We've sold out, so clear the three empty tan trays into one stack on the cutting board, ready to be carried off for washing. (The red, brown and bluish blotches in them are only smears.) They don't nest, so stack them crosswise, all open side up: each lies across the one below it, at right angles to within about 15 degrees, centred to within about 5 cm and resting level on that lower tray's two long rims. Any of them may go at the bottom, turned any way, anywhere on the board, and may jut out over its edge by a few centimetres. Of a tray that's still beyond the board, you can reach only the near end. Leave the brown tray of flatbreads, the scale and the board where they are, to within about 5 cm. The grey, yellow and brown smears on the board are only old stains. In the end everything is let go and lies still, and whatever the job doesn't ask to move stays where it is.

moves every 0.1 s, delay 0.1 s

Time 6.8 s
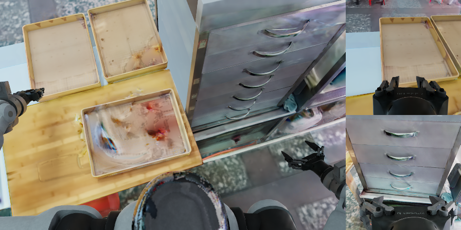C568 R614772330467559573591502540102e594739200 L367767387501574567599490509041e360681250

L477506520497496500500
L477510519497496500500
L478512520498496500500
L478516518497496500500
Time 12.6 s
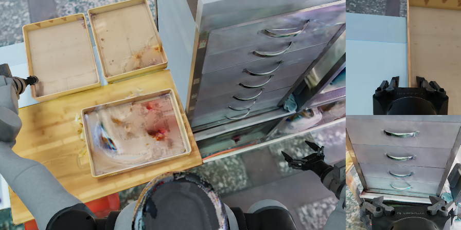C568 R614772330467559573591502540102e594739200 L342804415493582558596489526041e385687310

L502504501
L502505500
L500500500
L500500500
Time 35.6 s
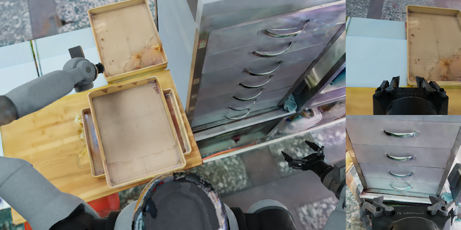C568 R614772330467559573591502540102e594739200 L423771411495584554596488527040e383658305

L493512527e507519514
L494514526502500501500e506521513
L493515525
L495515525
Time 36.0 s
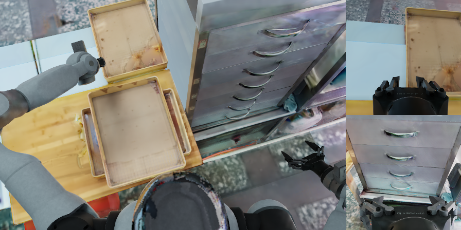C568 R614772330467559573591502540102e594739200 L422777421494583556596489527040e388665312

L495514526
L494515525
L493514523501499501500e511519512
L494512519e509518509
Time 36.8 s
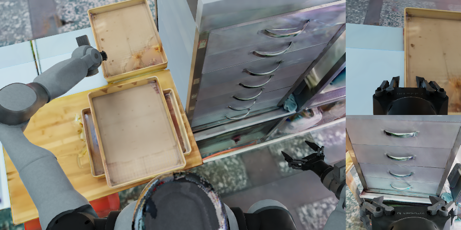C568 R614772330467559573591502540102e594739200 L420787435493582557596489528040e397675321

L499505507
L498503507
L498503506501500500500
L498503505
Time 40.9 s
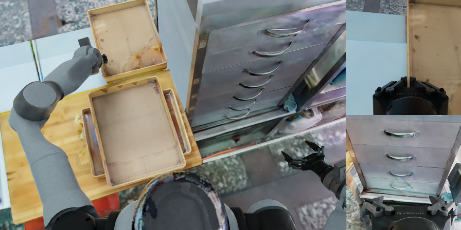C568 R614772330467559573591502540102e594739200 L418800437494586551595490529006e405682326

L499494479500495499495
L502496479500496500495
L498497487
L494497489500497500495e487500491
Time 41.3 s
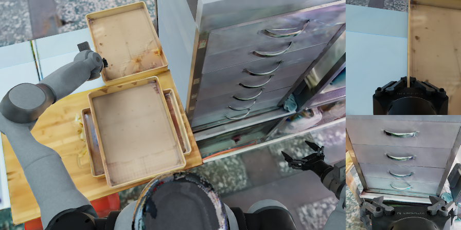C568 R614772330467559573591502540102e594739200 L419798430493586550594489533006e399679323

L492497489501497500495e486501490
L493498488501496500494
L494498490500497501494
L491499492499498502494
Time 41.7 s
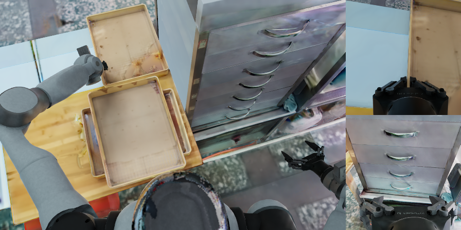C568 R614772330467559573591502540102e594739200 L420797427493586551593487535007e396678320

L488503492500497502494
L486505490500497503494
L486506488500497503494
L486508487500497503494
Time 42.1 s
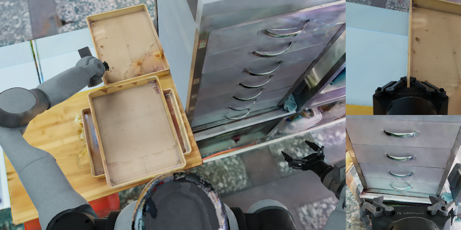C568 R614772330467559573591502540102e594739200 L421796426492584553593486535007e395678319

L485509486499497503494
L485509486498498503494
L500500500500500500494
L500500500
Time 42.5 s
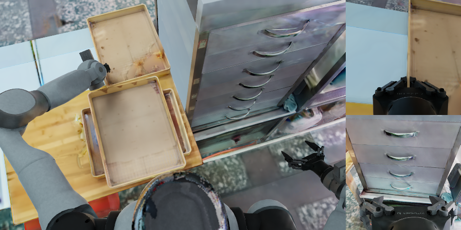C568 R614772330467559573591502540102e594739200 L422797425492583555593486535006e394678319

L498501501
L497500501
L497499501
L497498502
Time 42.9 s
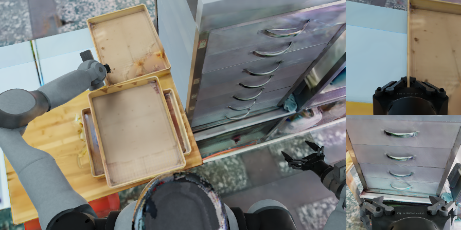C568 R614772330467559573591502540102e594739200 L423798425493584554593486534006e394678319

L497498502
L497498501500499501535
L497498501500499501535
L498497506500500500528
L499496509499501500510
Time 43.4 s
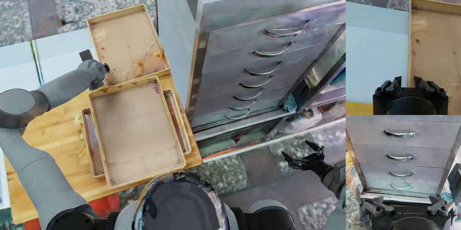C568 R614772330467559573591502540102e594739200 L421797425491584554593487535034e395678319

L496497517498501500500
L495498524497501499500
L491499528497501499500
L489500528497501500500
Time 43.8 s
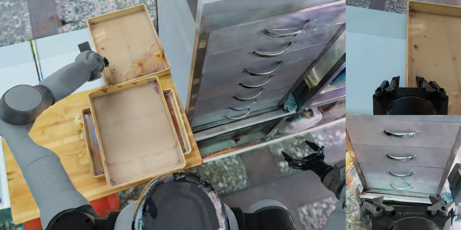C568 R614772330467559573591502540102e594739200 L420796432493586551593487534039e399680322

L492499518
L494500516499500500500
L496503515498501499500
L496502516498500500500
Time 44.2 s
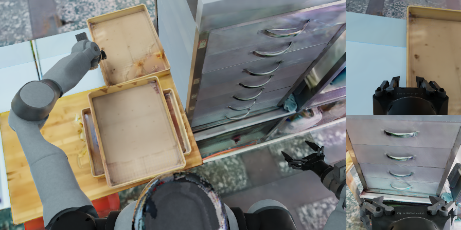C568 R614772330467559573591502540102e594739200 L417797440494587549594488533039e406683326

L495500510
L498503507
L499507506499501499500
L500507505
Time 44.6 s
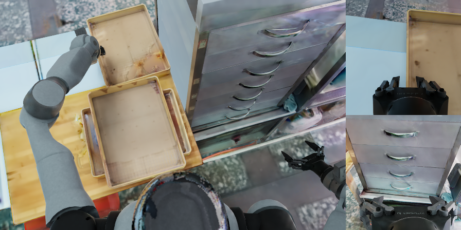C568 R614772330467559573591502540102e594739200 L416797444494588548594489533039e411687329

L497504506499500500500
L499504505
L500505504
L499505504499500500500
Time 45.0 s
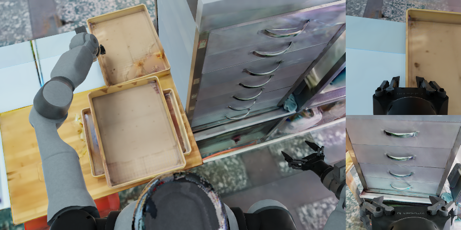C568 R614772330467559573591502540102e594739200 L415799447494588547594489533039e415690330

L500505503
L501503502
hold
L502502498
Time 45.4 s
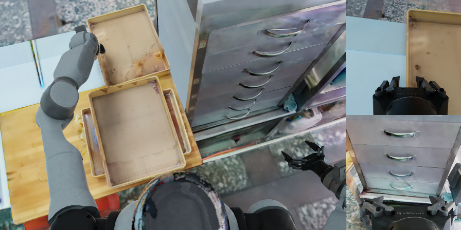C568 R614772330467559573591502540102e594739200 L415799448494588547594489533039e418693331

L503502498
L502502499
hold
hold
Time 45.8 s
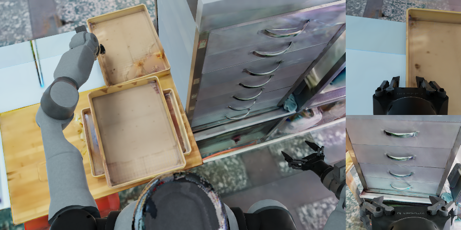C568 R614772330467559573591502540102e594739200 L415800448494589546594489533039e419693331

hold
hold
L499501500499501500500
L496503499
L494502500
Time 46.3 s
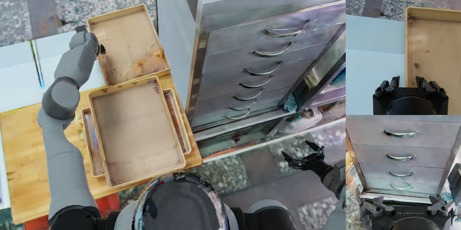C568 R614772330467559573591502540102e594739200 L415800448495589545594489532039e419694331

L495502499
L498502500
L499503500
L499504500
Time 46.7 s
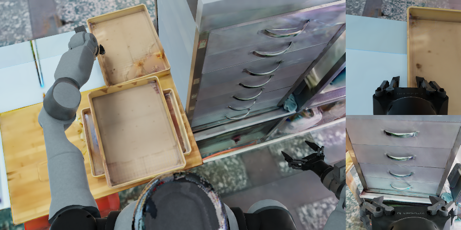C568 R614772330467559573591502540102e594739200 L414801448495589545594489532039e420695331

L499504499
L499505498
L500506498
L500507498
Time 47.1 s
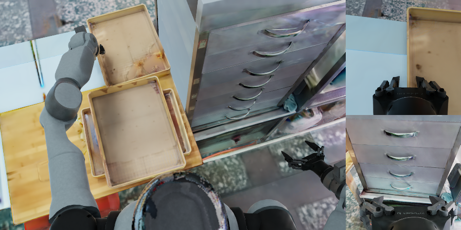C568 R614772330467559573591502540102e594739200 L414801448495589546594489532039e420695331

L500500500
L500500500500500500500
hold
hold
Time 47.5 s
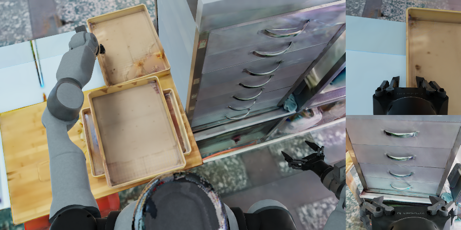C568 R614772330467559573591502540102e594739200 L415801449495589546594489532039e421696331

hold
hold
L499501499500500500460
L500501499500500500460
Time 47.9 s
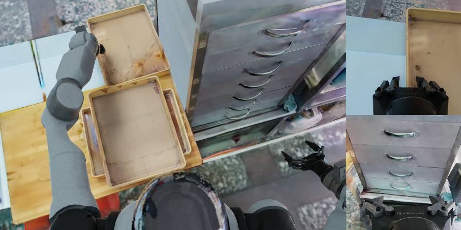C568 R614772330467559573591502540102e594739200 L415801449495588547594489532034e421696331

L498501499500500500472
L499501499500500500491
L500501499500500500495
L500501499500500500495
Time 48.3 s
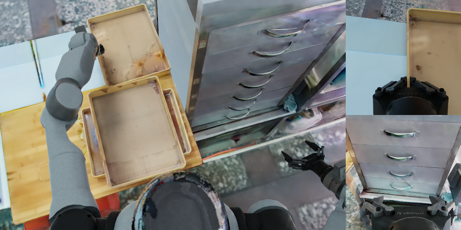C568 R614772330467559573591502540102e594739200 L414801449495588547594488532006e421696331

L500501499499500500495
L500499499
L500497500
L500492500501500501495
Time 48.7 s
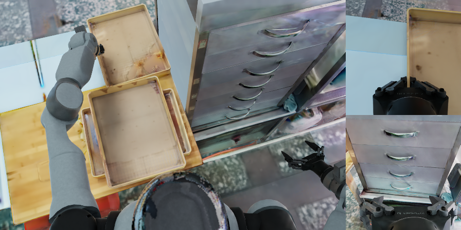C568 R614772330467559573591502540102e594739200 L414801449495589546594489533006e420695331

L500487500
L498480501
L496475503502500500495
L493473504503500500495
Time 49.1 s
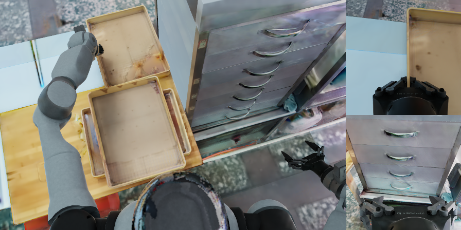C568 R614772330467559573591502540102e594739200 L413798446493589545594490532006e416691330

L494472505504500499494
L497472507504500499494
L499474508504500499494
L501482508503500499494
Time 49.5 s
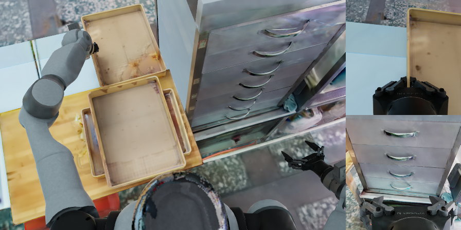C568 R614772330467559573591502540102e594739200 L410792445493588547594491532007e410685329

L502487509
L502488509
L501488509
L501488509
L502488510
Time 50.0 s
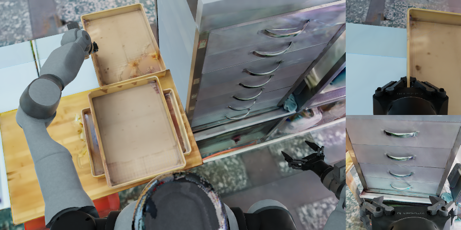C568 R614772330467559573591502540102e594739200 L409791445493588547594491532007e409684328

L502490508
L502493506
L502496503
L501499501
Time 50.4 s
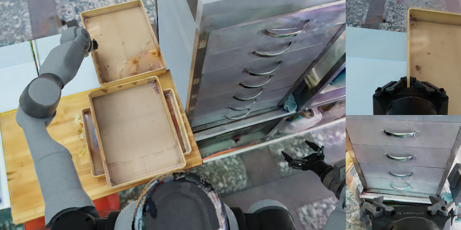C568 R614772330467559573591502540102e594739200 L410788447493587548594489532007e409683328

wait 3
L500496500
L500493500
L499486500
L499483499
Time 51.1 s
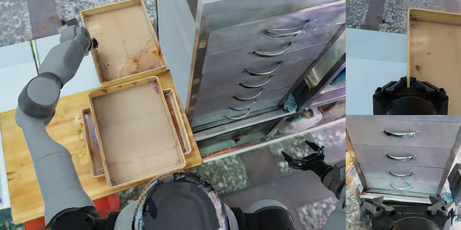C568 R614772330467559573591502540102e594739200 L410786447494587549594489532007e409681328

L500477499
L501473499
L501471499
L500471498
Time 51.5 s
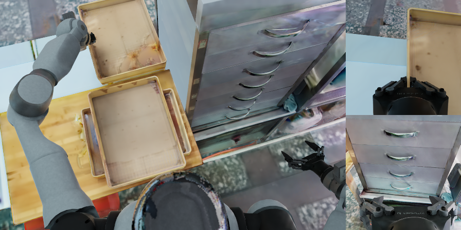C568 R614772330467559573591502540102e594739200 L410776447494587549594489532007e406676327

L499474492
L498475488
L497478482e477487483
L497480480e475489480
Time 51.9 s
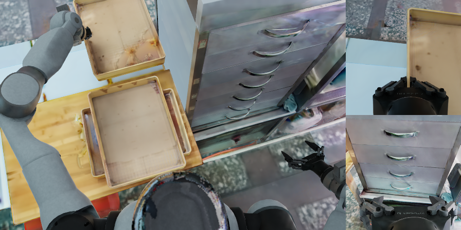C568 R614772330467559573591502540102e594739200 L408765444493587549594489532007e401668323

L498484477
L499484476
L498486474
L497489473
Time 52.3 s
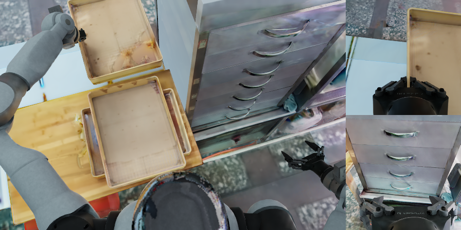C568 R614772330467559573591502540102e594739200 L406758436493587549594489532007e391664314

L494492474499507500494
L491493476499514501494
L491497478499518500494
L493501480499519500494
